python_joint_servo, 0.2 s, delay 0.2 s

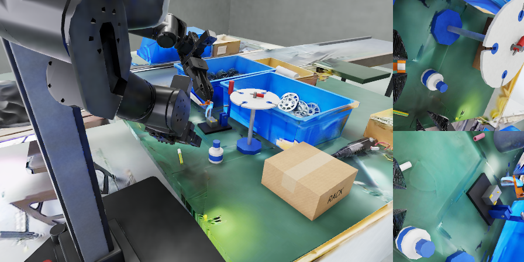R joints 44 -18 26 -106 8 9 0, 150 -52 73, 59 40 -70, 55 -84 -1, 24. L joints -11 33 -35 -85 6 18 -69, 303 64 143, -20 -79 -58, -94 -1 34, 15. Camera -246 -626 523, 51 70 -50, 81 -59 0
right.servo_j([0.772, -0.313, 0.449, -1.852, 0.145, 0.159, -0.008])
right.gripper.move(0.024)
left.servo_j([-0.194, 0.583, -0.606, -1.486, 0.099, 0.312, -1.207])
left.gripper.move(0.015)

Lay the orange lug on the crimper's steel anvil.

right.servo_j([0.755, -0.348, 0.490, -1.843, 0.119, 0.161, -0.054])
left.servo_j([-0.338, 0.579, -0.801, -1.457, -0.239, 0.219, -1.124])
left.gripper.move(0.000)
